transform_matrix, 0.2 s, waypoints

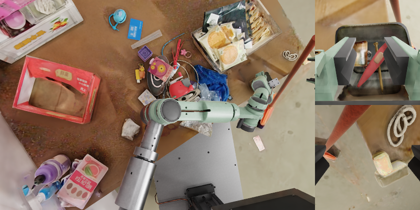R 396 -453 79, 27 -1 -96, 96 -2 27, 75. L 376 -274 45, 20 -60 -77, -95 -32 0, 30. Camera 352 299 960, 1 -10 -100, -17 -98 9
right matrix: 0.019 0.963 0.268 0.396 1.000 -0.017 -0.009 -0.453 -0.004 0.268 -0.963 0.079; gripper: 0.075
left matrix: 0.246 -0.948 0.203 0.376 -0.733 -0.319 -0.601 -0.274 0.634 -0.001 -0.773 0.045; gripper: 0.030

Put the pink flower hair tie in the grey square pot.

right matrix: 0.021 0.963 0.268 0.396 1.000 -0.019 -0.010 -0.453 -0.005 0.268 -0.963 0.079
left matrix: 0.244 -0.948 0.202 0.374 -0.734 -0.317 -0.601 -0.270 0.634 -0.001 -0.773 0.055
